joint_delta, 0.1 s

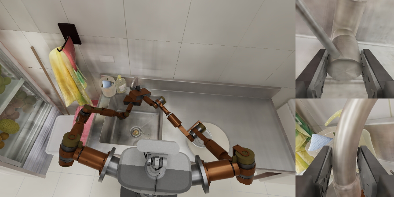R joints 151 -108 -115 -54 17 28 32, 623 214 576, 68 70 -21, 59 -69 -43, 18. L joints 32 73 13 -67 29 59 -145, 713 195 380, 96 -17 -22, -12 -97 21, 23. Camera -187 35 1641, 56 3 -83, 9 -100 2

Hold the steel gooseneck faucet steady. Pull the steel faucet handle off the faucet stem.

R500500500500500500500482 L503497498490501507505477
